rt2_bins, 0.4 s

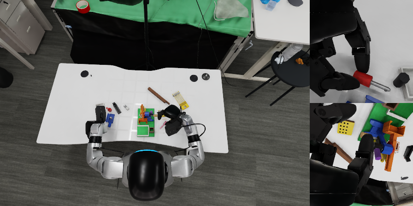R 254 -82 119, -19 38 -90, 60 77 20, 36, tips 3 63 134, 1 108 129, -42 45 65. L 263 305 53, 26 -23 -94, -25 -95 16, 13, tips 16 -75 124, 14 -94 129, -36 -43 61. Camera -3 -33 1091, 36 0 -93, -2 -100 0

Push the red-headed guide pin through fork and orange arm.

0 163 181 150 102 106 126 255 130 145 123 131 114 124 128 128 128 142 113 145 177 89 67 255 128 128 128 128 128 128 128 128 128
